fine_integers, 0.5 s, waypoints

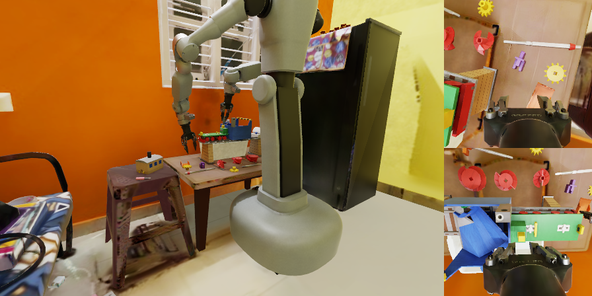R 384 97 288, 26 3 -96, 1 100 3, 28. L 367 354 103, -4 -20 -98, -21 96 -18, 59. Camera -814 885 450, 81 -53 -25, -54 -84 1
38391,9742,28777,188,28771,410,2752,36743,35389,10316,3116,-30483,2940,5942

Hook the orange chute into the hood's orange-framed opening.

38382,9742,28767,180,28771,412,2822,41683,38186,6966,-2527,-31072,-53,5984
